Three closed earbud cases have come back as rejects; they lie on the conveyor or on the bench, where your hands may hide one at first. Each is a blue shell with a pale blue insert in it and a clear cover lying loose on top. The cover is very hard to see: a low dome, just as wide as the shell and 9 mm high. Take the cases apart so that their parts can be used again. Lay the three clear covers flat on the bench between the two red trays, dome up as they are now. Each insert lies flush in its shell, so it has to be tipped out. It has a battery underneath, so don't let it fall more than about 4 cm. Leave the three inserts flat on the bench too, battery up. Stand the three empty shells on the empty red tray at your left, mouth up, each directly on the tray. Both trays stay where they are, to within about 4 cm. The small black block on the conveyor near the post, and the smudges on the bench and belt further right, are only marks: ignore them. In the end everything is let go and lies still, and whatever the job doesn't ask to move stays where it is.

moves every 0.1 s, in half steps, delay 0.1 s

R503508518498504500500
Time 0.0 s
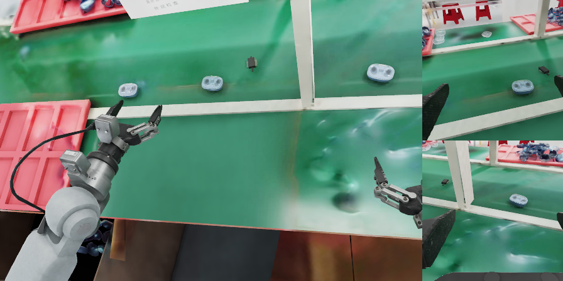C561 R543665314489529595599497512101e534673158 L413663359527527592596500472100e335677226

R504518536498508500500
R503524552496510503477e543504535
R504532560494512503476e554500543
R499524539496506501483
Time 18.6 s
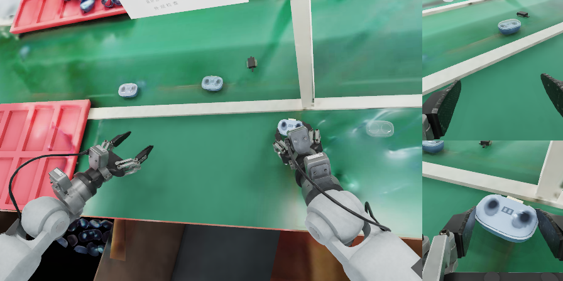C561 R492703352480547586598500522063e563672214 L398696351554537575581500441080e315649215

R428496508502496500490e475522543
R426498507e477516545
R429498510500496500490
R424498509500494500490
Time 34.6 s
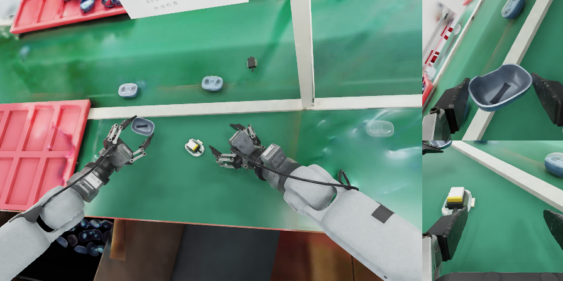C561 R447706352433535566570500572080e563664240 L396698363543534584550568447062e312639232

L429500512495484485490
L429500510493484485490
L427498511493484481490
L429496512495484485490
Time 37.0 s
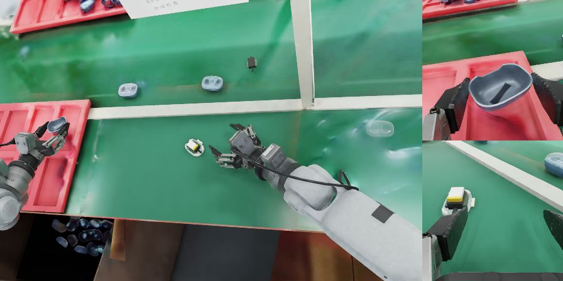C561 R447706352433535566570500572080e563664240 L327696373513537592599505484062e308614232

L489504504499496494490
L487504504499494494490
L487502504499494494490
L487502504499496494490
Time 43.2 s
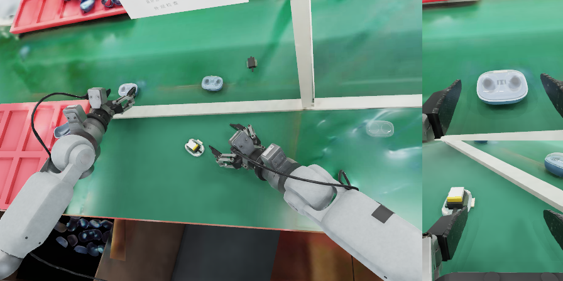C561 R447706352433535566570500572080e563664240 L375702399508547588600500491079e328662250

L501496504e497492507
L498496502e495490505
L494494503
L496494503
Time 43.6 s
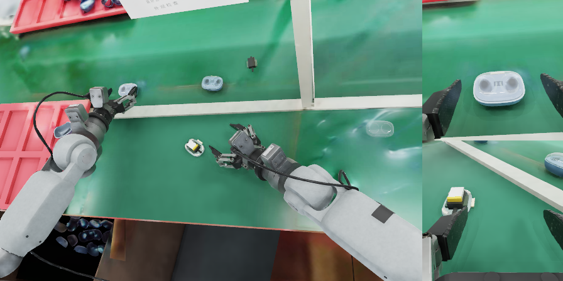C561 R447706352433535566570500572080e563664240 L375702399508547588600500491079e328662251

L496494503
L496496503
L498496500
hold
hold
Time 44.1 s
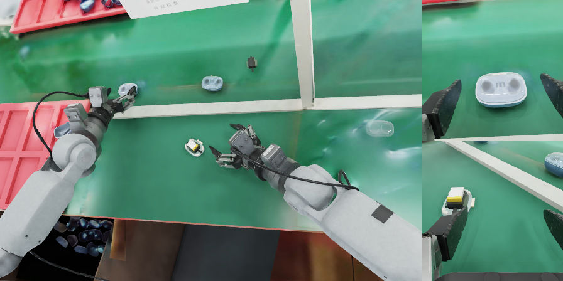C561 R447706352433535566570500572080e563664240 L375701400508547588600500491079e328662251

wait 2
L501508504
L501516506
L501520506
L502514502
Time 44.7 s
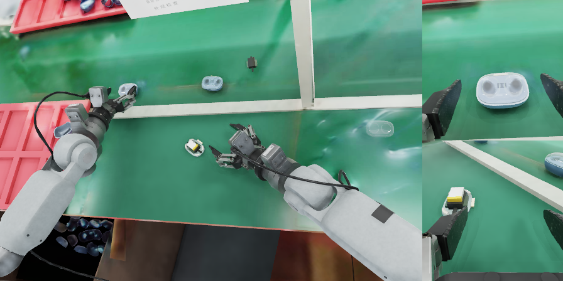C561 R447706352433535566570500572080e563664240 L375703401508546588600500491079e328662251

L503512504
L503514504
L503518504
L503516504
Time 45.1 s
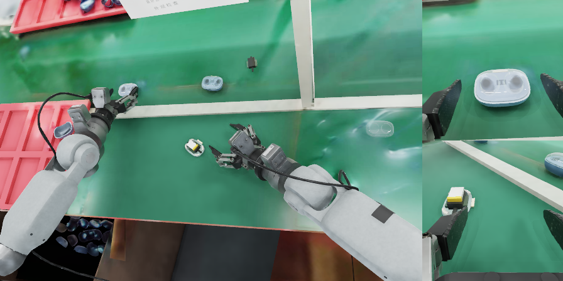C561 R447706352433535566570500572080e563664240 L375705401508546588600500491079e329663252

L503510504
L502506502
hold
L504502499
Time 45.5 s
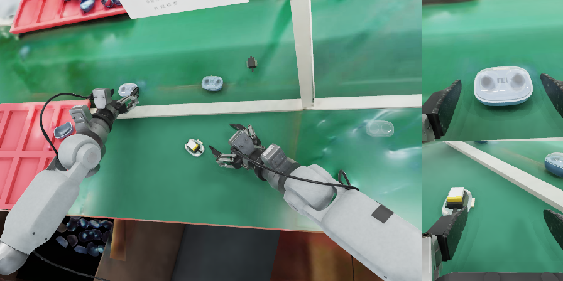C561 R447706352433535566570500572080e563664240 L375706402508546588600500491079e330663252

L504502499
L504504499
hold
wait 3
L500500500498500500476
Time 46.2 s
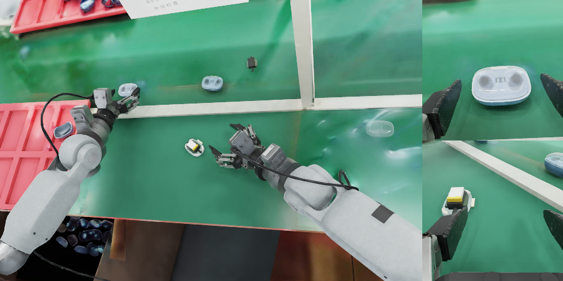C561 R447706352433535566570500572080e563664240 L375706402508546588600500491079e330664252

L500500500498500500476
L500498500500500500483
L500500500500500500494
L500500500500500500494
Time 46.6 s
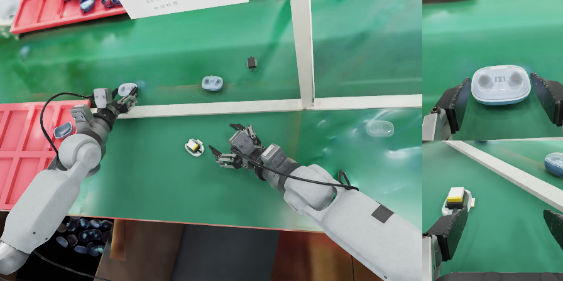C561 R447706352433535566570500572080e563664240 L375706402508547588600500491062e330663252

L498500500500500500494
L498500500500500500505
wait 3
L500488500
L500476500
L500464500
L498462502
L500476502
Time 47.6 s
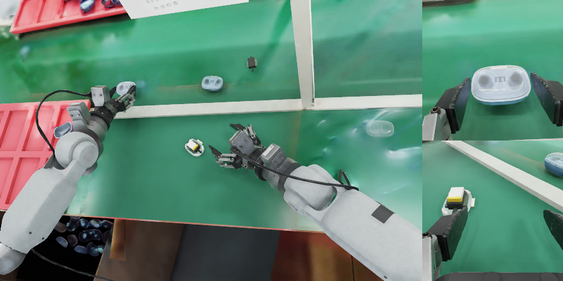C561 R447706352433535566570500572080e563664240 L375703401508547588600500491062e329662252

L500488502
hold
hold
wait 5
L498510500
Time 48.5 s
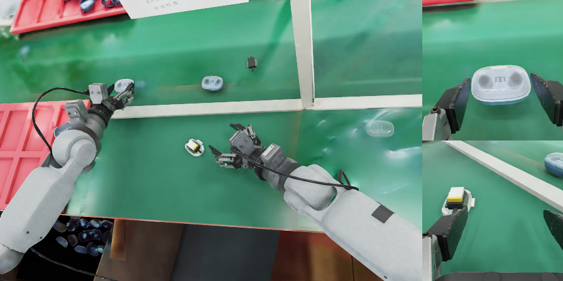C561 R447706352433535566570500572080e563664240 L375701402508547588600500491062e329662253

L500518500
L500522500
L504518497
L502518498
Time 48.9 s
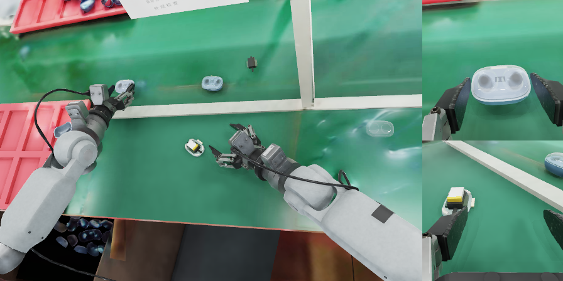C561 R447706352433535566570500572080e563664240 L375702402508547588600500491062e329662253

L502518498
L504524497
L504522497
L504518497
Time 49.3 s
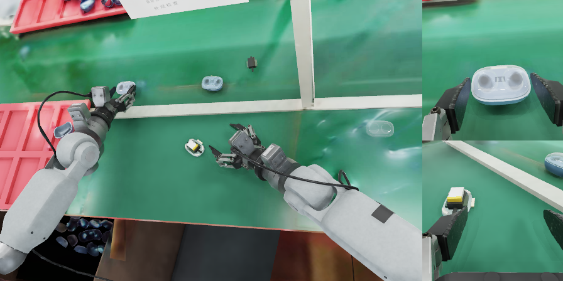C561 R447706352433535566570500572080e563664240 L375705402508546588600500491062e329663252

L502510498
L502506500
L502506500
L502506498
L504506497
L504504499
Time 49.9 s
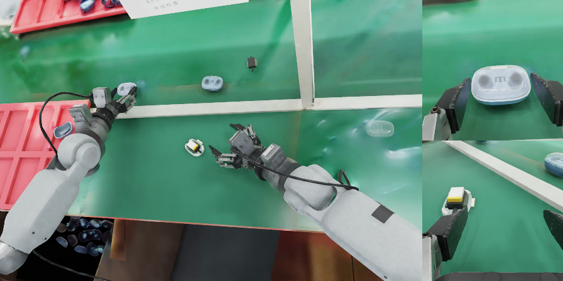C561 R447706352433535566570500572080e563664240 L375706402508547588600500491062e330663252

hold
hold
hold
L498500500500500500514
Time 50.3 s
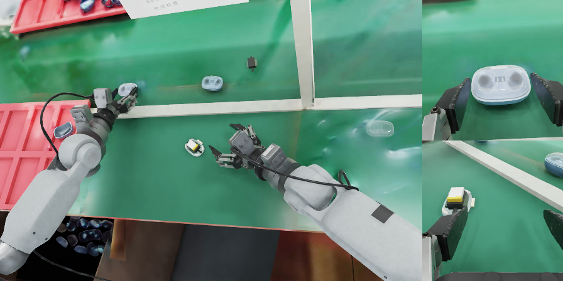C561 R447706352433535566570500572080e563664240 L375706402508547588600500491062e330664252

L500500500500500500506
hold
hold
hold
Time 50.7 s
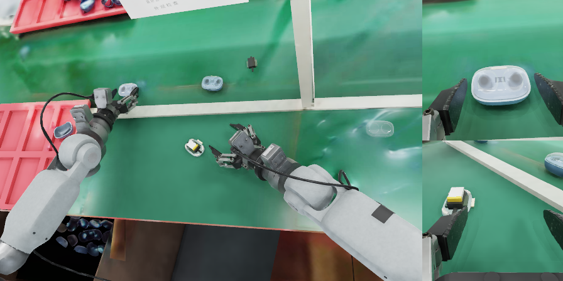C561 R447706352433535566570500572080e563664240 L375706402508547588600500491068e330664252

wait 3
L498498500
hold
hold
L500498500500500500488
L500498500500500500488
L500498500500500500492
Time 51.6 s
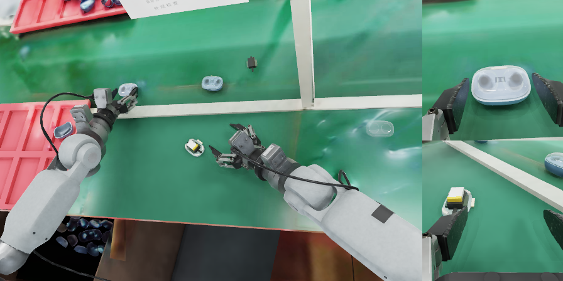C561 R447706352433535566570500572080e563664240 L375706402508547588600500491063e330663252

L498500500500500500495
L498500500500500500495
L500500500500500500495
L500500500500500500505
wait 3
L500488500
L500476500
L500466502
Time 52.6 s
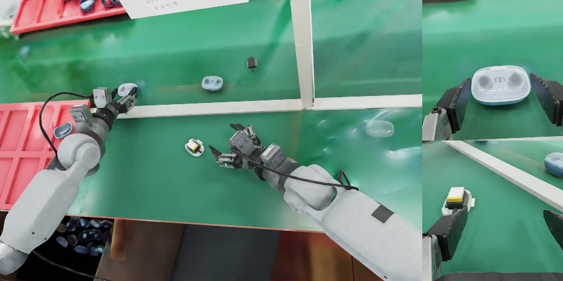C561 R447706352433535566570500572080e563664240 L375705402508547588600500491061e329663252

L502466502
L502478500
L502490500
hold
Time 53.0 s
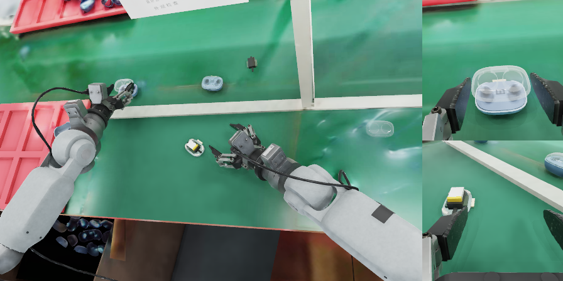C561 R447706352433535566570500572080e563664240 L375700402508547588600500491061e328662252

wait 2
L508502486500502500500
L513504471500506500500
L524508451498508500500
L532510438498510500500
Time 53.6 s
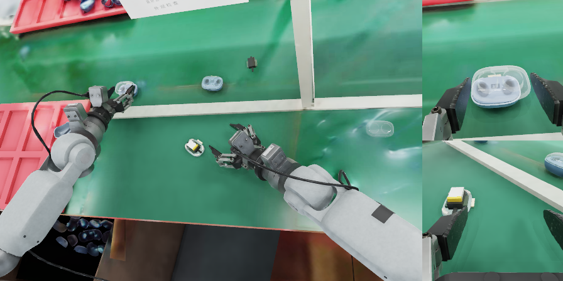C561 R447706352433535566570500572080e563664240 L377700398510547588599500489061e327661250

L525506457500508500500
L523508455500508500500
L527508445500510500500
L532512438500510500500
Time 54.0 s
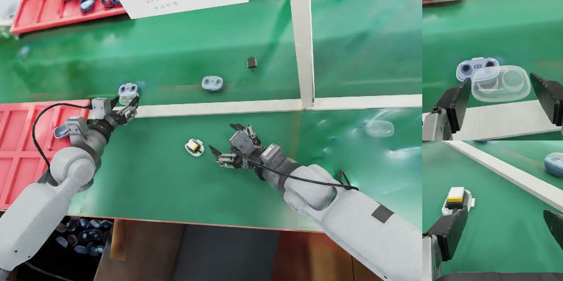C561 R447706352433535566570500572080e563664240 L381701388515547587599501483061e322657244

L534512437500512500500
L533514435500512500500
L530514440500510500500
L520510462498506500500
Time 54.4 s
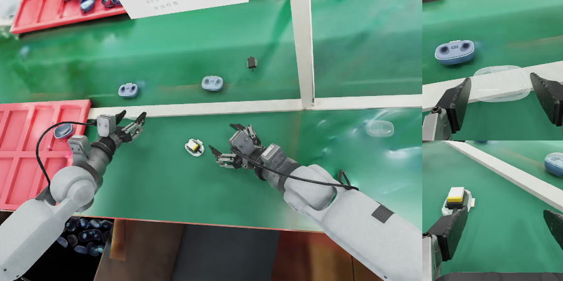C561 R447706352433535566570500572080e563664240 L387703376521547586597500476061e318653238

L515514471498506500500
L513516471500506500500
L515520469500508500500
L514518475500506500500
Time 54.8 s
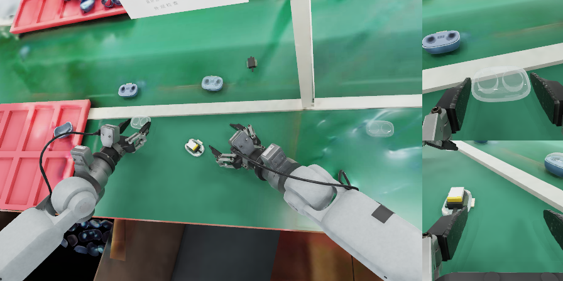C561 R447706352433535566570500572080e563664240 L390706370525547585596500472061e317650235

L509514482498504500500
L508514486
L505514491500504500500
L503518493
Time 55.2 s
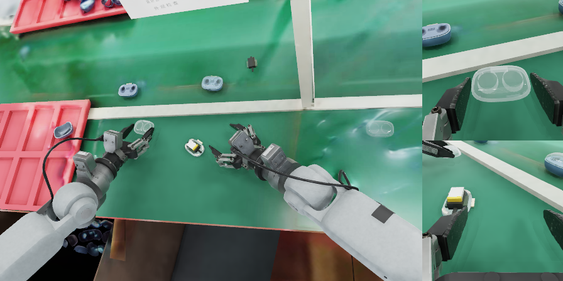C561 R447706352433535566570500572080e563664240 L392708367527547584595500469061e316649234

L499522496
L501520496500504500500
L503514495
L498508498498500500517
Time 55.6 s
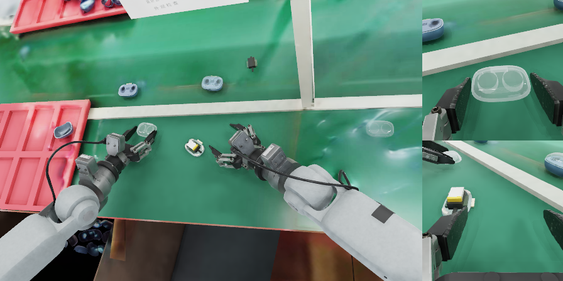C561 R447706352433535566570500572080e563664240 L393711366529547584594500467061e316650234

L500504498500500500517
L500502498500500500513
hold
hold
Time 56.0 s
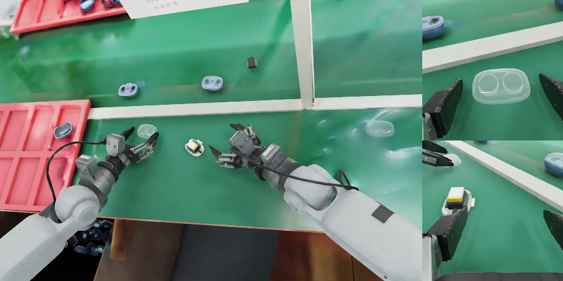C561 R447706352433535566570500572080e563664240 L392711366529547583594500467077e316650234

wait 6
L499486504502502500500
L496472511502506500500
L483466533504510497500
L471464556506510497500
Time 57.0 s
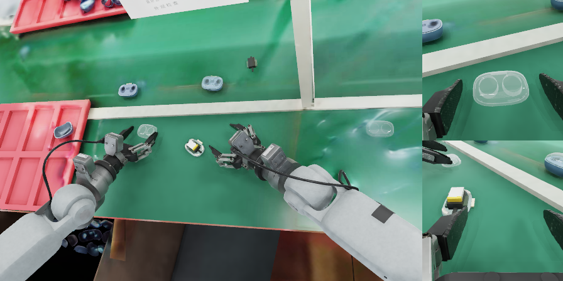C561 R447706352433535566570500572080e563664240 L393709367533547582593499463077e315648234

L455474569506508499500
L457478570506510499500
L460484564506508499500
L460488564506506499500
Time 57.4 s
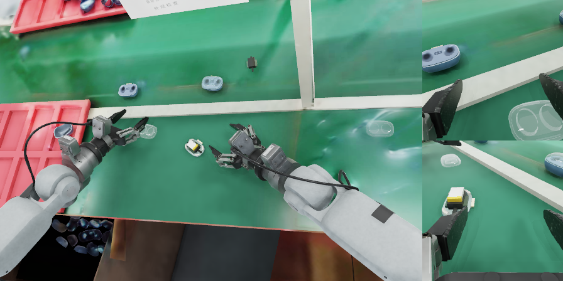C561 R447706352433535566570500572080e563664240 L387704378541543581589499455077e316648239

L462490563506508497500
L462488563506506497500
L472492539
L481494532502502500500
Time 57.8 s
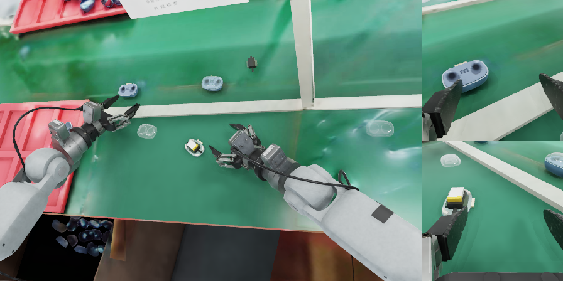C561 R447706352433535566570500572080e563664240 L380702389545540580587500450077e319651244

L487496531502506500500
L480492536
L483494529502502500500
L489496520
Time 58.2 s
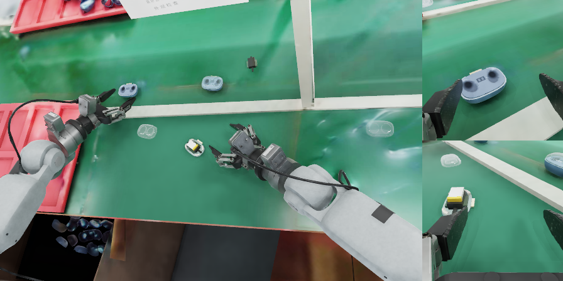C561 R447706352433535566570500572080e563664240 L377701394548539578585500448077e321653248

L489496518502502498500
L493496515
L491496516
L493496515502502500500
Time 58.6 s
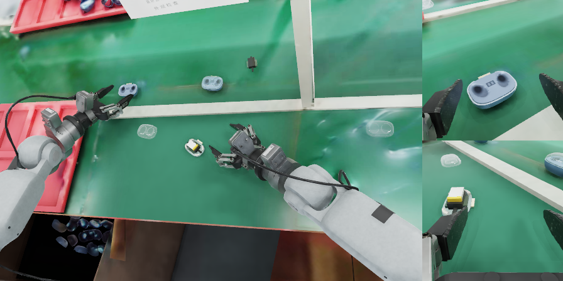C561 R447706352433535566570500572080e563664240 L375701397549538578584500447077e322654251

L495496517
L494498513
L499496506
hold
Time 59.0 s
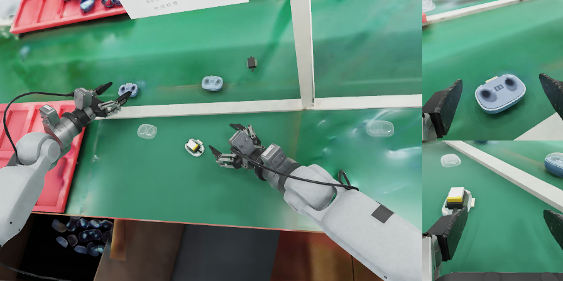C561 R447706352433535566570500572080e563664240 L374701400550538578584500446077e324654253

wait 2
L505512505
L508522509
L508526509
L501512506
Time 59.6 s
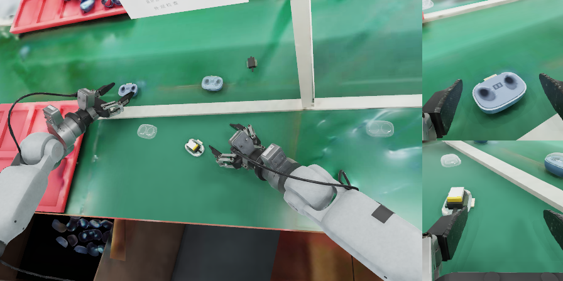C561 R447706352433535566570500572080e563664240 L375704401550538578584500446077e325656254

L501508506
L501510508
L503514506
L503514506
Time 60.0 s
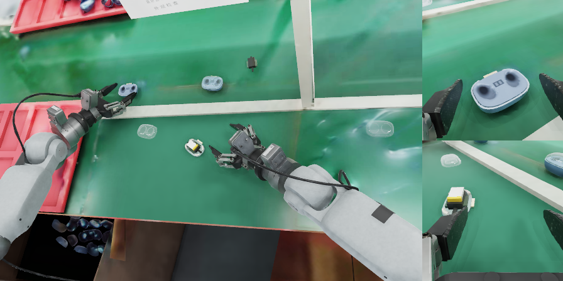C561 R447706352433535566570500572080e563664240 L376706402550538578584500446077e326657255

L503512506
L503510506
L501504504500500500466
L500500502500500500466
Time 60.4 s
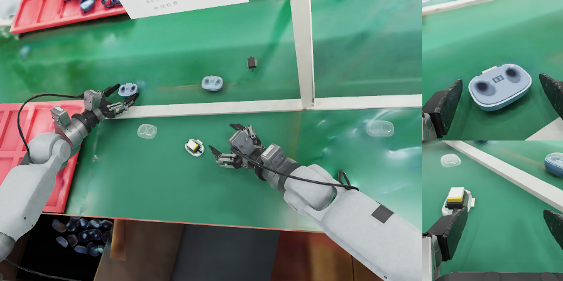C561 R447706352433535566570500572080e563664240 L376708403550538578584500446073e328658256

L500498502500500500476
L500500500500500500482
L500500500502500500482
L500500500500500500482
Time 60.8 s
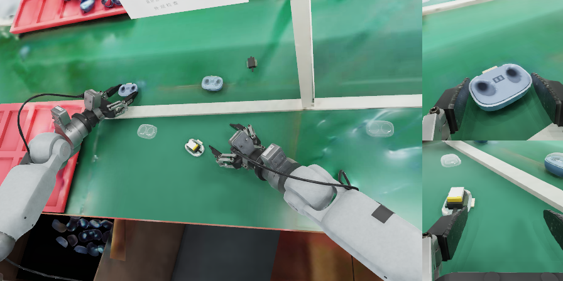C561 R447706352433535566570500572080e563664240 L376708403550538578584500446063e328658256

hold
hold
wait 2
L500482498505502505490
L499466496508506511490
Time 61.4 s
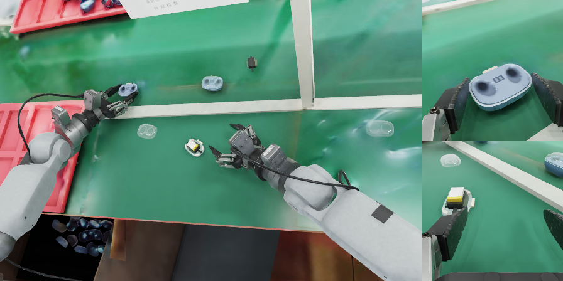C561 R447706352433535566570500572080e563664240 L376708403550538578584501445063e327658256

R494486501 L500460474514512520490
R488474500 L502460451517516528490
R466472504 L505478432517516528490
R448482505 L509490425514516524490
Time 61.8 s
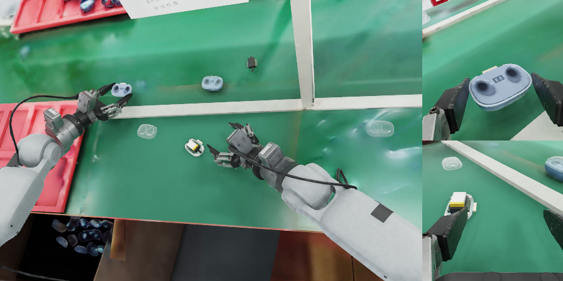C561 R446704353433535566570500571080e562664241 L375700396551538578578520440063e321651251

R449490501 L508502438509514517490
R445498501 L506502440509512517490
R436504505 L503504433512512520490
R432504504e450538519 L506508430511512518490
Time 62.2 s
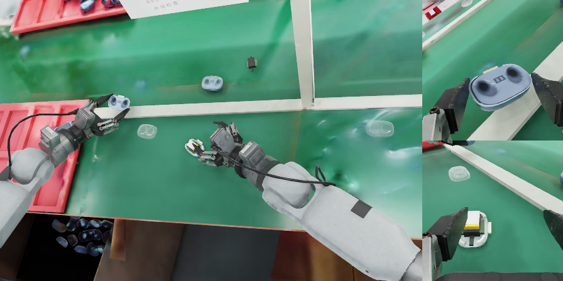C561 R435702353433534566570500571080e556668246 L376699384552538576568536436063e315642243

R436508505e448538515 L506510430511512518490
R434508507 L505508426512514520490
R438510505 L505508432509512519490
R436510505 L505510436509512519490
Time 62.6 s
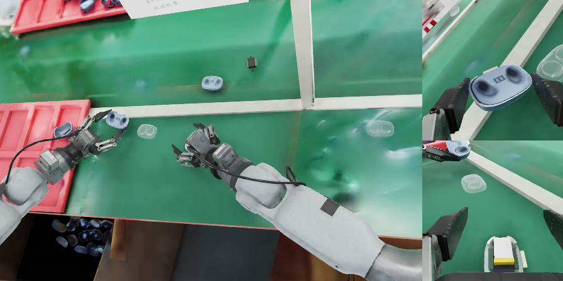C561 R421703354433534566570500572080e546675250 L376700370553539575556551435063e310631237

R432510508 L508510438509512519490
R434508505 L505510444507510515490
R436510505e441524512 L505514459506508511490
R434512507e437524513 L503518471506508511490
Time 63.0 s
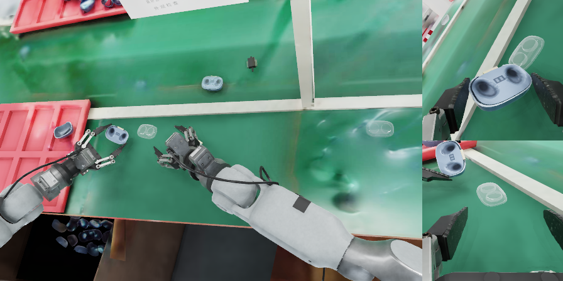C561 R407704355433534566570500572080e535679255 L377702359554540574544562435063e308622234

R436510505498502502500 L502518477506506509490
R450512505 L500508488519514527490
R460512501 L501502494529522540490
R466508502 L500496500528520536490
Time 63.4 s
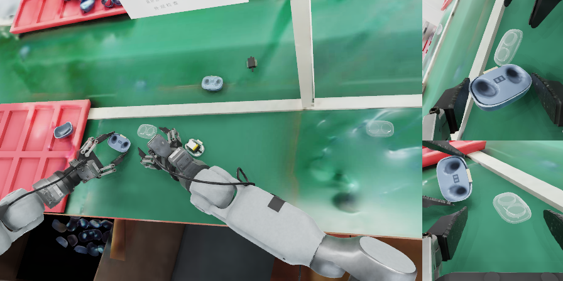C561 R395705356433534566570500571080e525682258 L377705355554541573526575439063e308620233

R472506503 L498498502521516529490
R480504503 L498496502516512522490
R484502503 L497494505508504509490
R484502503e493490517 L496496503
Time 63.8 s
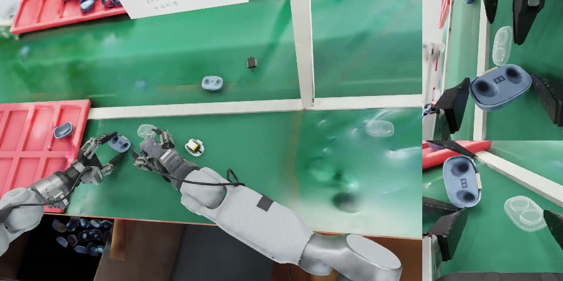C561 R390707357433534566570501571080e520683259 L377705355555541573505586448063e308620233

R484502503e493488519
R486502502
R484502501
R488502500
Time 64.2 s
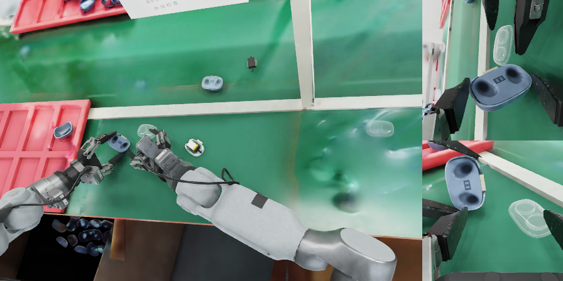C561 R387707357433534566570500571080e519682261 L377705355554541573505586449063e308619233

R494500501
hold
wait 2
R486500513
R474500525
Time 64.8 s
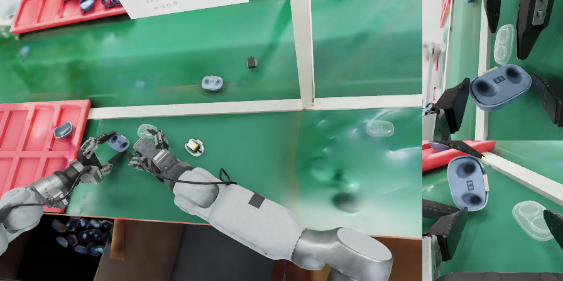C561 R386707357433534566570501571080e517682262 L377705356554541573505586449063e308619233

R475500523
R487504518
R492506514 L502500500527520536490
R494506515e495484519 L506500499553540570490
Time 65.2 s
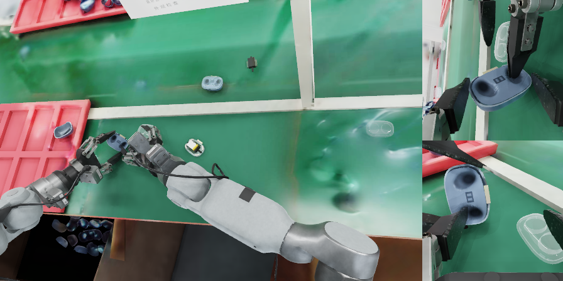C561 R381707361433534566570501571080e512681265 L376705356553541574498588453063e308619233

R496504515e498482523 L508498497558546577490
R499500516 L508498497558546577490
R523498492 L506500497550540568490
R541498469 L506502497540530554490
